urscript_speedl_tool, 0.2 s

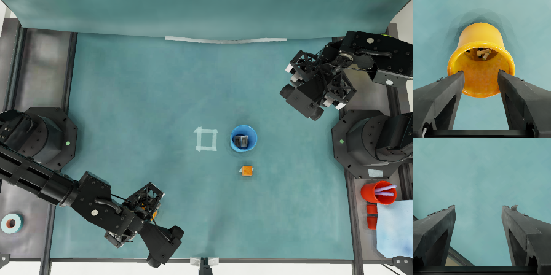R 260 633 251, 1 100 -2, -76 2 65, 40. L -160 712 -39, -5 100 2, -63 -2 -78, 30. Camera 788, 1 98 21, 100 -1 0

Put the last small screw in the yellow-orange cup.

speedl(in_tool([0.000, 0.000, 0.000, 0.00, 0.00, 0.00]), a=5) # right
rq_move(100) # right
speedl(in_tool([-0.001, 0.002, -0.014, -0.03, 0.01, -0.02]), a=5) # left
rq_move(1) # left
